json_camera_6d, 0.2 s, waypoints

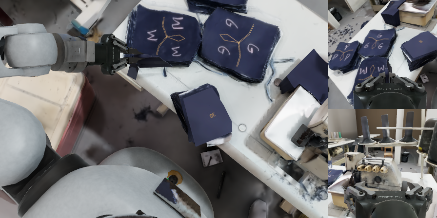R 425 247 804, 42 -80 42, 90 44 -7, 102. L -56 -131 904, 67 -8 74, -1 99 11, 9. Camera 1043, 0 -19 -98
{"right": {"position": [0.425, 0.247, 0.804], "rotation": [0.130, -0.410, -0.903, 0.896, 0.438, -0.070], "gripper": 0.102}, "left": {"position": [-0.056, -0.131, 0.904], "rotation": [0.746, 0.084, -0.660, -0.013, 0.994, 0.112], "gripper": 0.009}}

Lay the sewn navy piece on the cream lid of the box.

{"right": {"position": [0.425, 0.247, 0.804], "rotation": [0.130, -0.410, -0.903, 0.896, 0.438, -0.070], "gripper": 0.102}, "left": {"position": [-0.130, -0.141, 0.935], "rotation": [0.777, -0.073, -0.625, 0.166, 0.982, 0.091], "gripper": 0.000}}
